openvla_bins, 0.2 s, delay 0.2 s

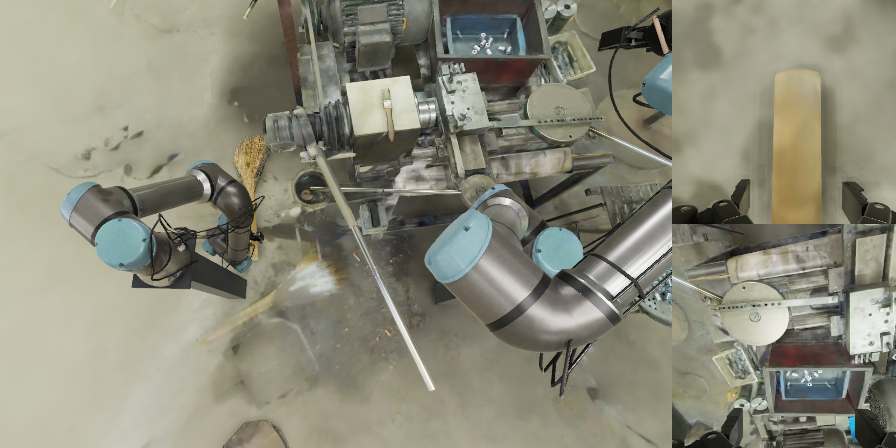R 567 -351 766, 4 -26 97, -100 -3 4, 88. L -405 91 1916, 16 35 92, -98 13 12, 75. Camera 1885, -1 -27 -96

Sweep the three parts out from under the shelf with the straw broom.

128 128 128 128 128 128 255 128 128 128 128 128 128 205
